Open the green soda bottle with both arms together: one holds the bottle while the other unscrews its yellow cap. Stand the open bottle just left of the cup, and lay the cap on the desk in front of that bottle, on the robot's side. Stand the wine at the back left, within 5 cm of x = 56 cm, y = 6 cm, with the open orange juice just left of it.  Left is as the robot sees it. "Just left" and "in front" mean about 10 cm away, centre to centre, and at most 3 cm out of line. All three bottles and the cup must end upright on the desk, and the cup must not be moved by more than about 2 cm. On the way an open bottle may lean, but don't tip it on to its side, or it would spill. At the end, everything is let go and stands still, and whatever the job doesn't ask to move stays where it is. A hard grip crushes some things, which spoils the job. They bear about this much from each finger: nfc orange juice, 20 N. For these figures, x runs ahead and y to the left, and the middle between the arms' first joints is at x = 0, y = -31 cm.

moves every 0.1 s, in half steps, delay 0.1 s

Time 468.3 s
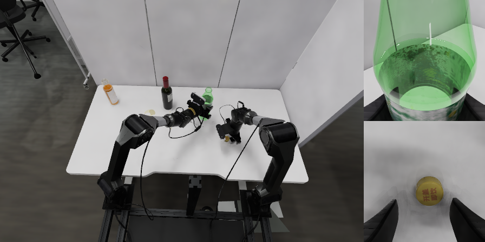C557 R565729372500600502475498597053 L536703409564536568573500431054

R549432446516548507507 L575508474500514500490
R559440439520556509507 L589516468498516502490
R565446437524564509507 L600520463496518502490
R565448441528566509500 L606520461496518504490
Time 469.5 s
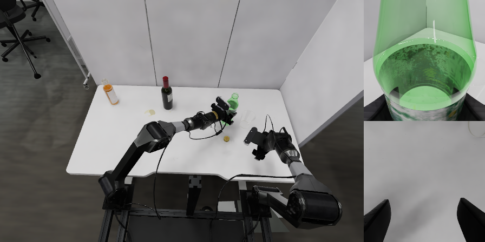C557 R591707348505594534556469577069 L567705401575536555559501419054

R502494494 L506514494
R500494496 L506510494
R498494498 L506508494
R498494498 L506508494
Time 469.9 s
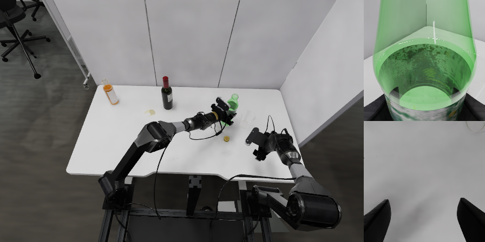C557 R592707347506594534558469575069 L567706401575536555559501419054

R498496498 L506508494
R498498498 L506506494
R498498500 L504504496
hold
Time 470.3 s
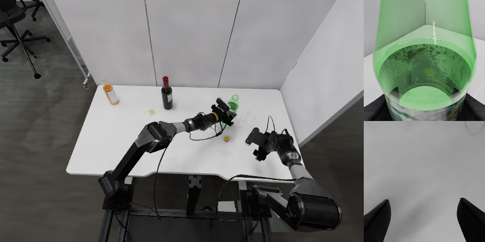C557 R592706347506594535557468576069 L567707400575537555559500419054

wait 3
L500504502
L500510502
L500514502
L500514502
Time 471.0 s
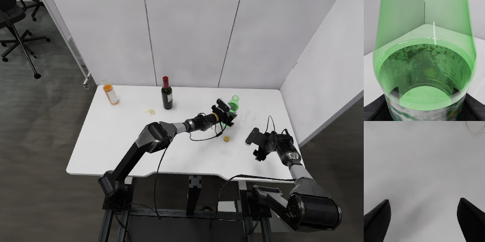C557 R592706347505594535557469576069 L567708400575537555559500419054

L500508500500500498529
L498508500500500500529
L496514498498500502521
L492540494494500510500
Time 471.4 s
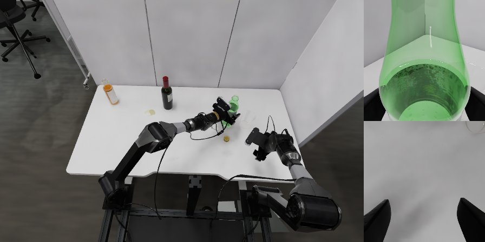C557 R592706347505594535557469576069 L569703401577529556559501419081

L490558492491500514500
L490562492489500515500
L490560492489500515500
L481552487491500512500
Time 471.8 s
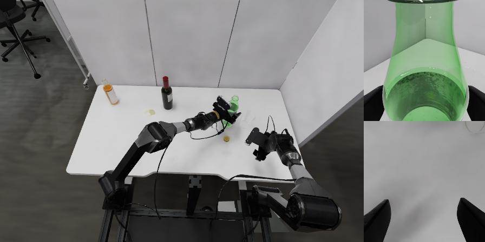C557 R592706347505594535557468576069 L569702401577529556559501419083

L475538481494500508500
L459516470
L446484463
L422464462504498494500
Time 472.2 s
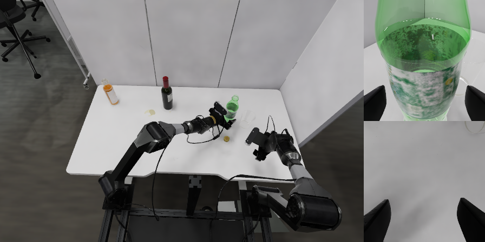C557 R592706347505594535557468576069 L563711396575538554559501419083

L404460465504494494500
L381468484504488494500
L368476500504484496500
L355482525504478496505
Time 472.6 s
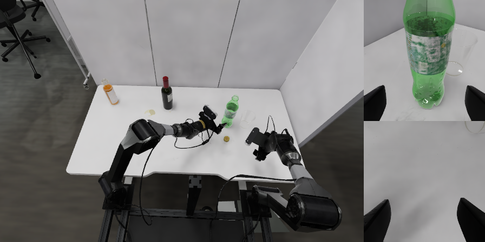C557 R592706347505594535557468576069 L548708389574538556560501420083

L350486537504474496505
L348488543504470496506
L348490543504470496500
L346490543504468496500
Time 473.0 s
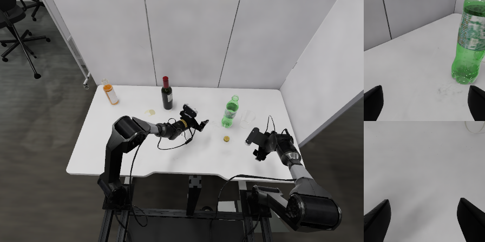C557 R592706347505594535557468576069 L523707394565538566571501430090

L346492543504466496500
L346492543504464496505
L346494541502464496505
L354494541502464496505
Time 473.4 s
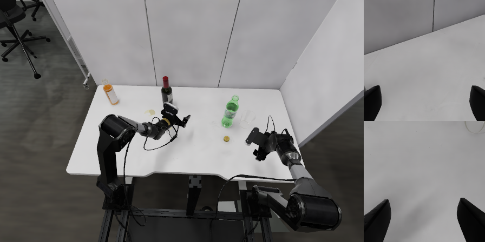C557 R592706347505594535557468576069 L498708401551537577583501444094

L362494541502466496500
L394494539504472498500
L420494538504478498500
L455496532504486498500
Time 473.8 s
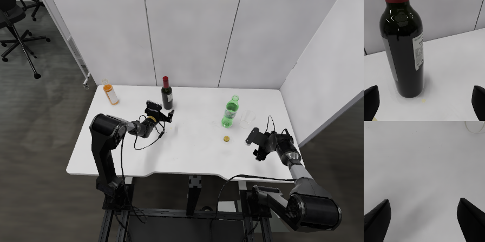C557 R592706347505594535557468576069 L477708407536538585592501460097

L475498531502492498500
L491498526
L495500520
L497504512
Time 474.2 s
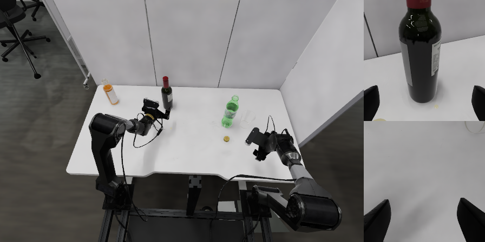C557 R592706347505594535557468576069 L474707411534536587593501464097

L496506508
L496506506
L496506504
L496504504
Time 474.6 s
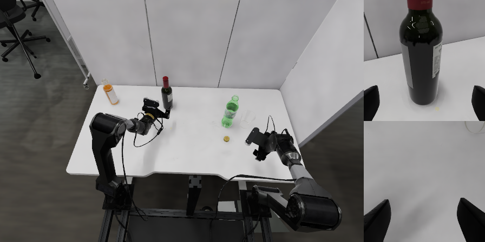C557 R592706347505594535557468576069 L474707412533536587593501464097

L498502502
hold
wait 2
L504504510
L507506520
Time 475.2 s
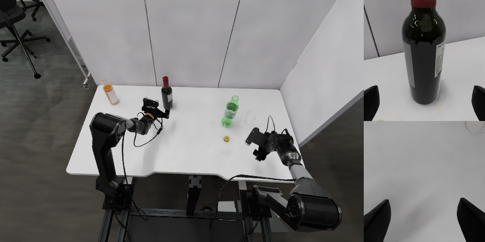C557 R592706347505594535557468576069 L473708412533536587594500465097

L514510541
L521514559
L526518575
L528520581
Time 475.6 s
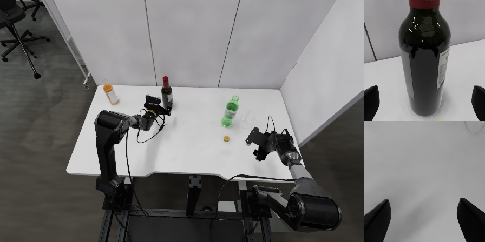C557 R592706347505594535557468576069 L476710420533536587594500465097

L523516571500500500491
L521512557500500500491
L514506537500500500492
L509502524
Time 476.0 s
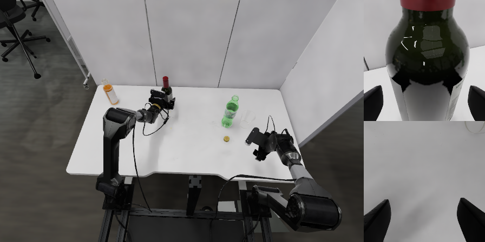C557 R592706347505594535557468576069 L480713431533536587594500465088

L504498510500500500460
L502498504502500500460
L502498502502500500474
L500498500502500500485
